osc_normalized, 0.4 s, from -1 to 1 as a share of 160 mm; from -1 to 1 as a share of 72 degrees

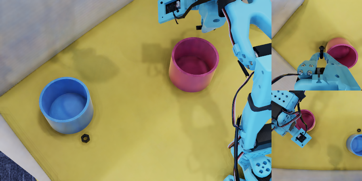R 230 -120 82, 13 -9 -99, -76 63 -15, 7. Camera 31 207 526, 34 -30 -89, -65 -76 0

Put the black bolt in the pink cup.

[-0.178, 0.234, -0.030, 0.015, 0.075, 0.280, 1.00]
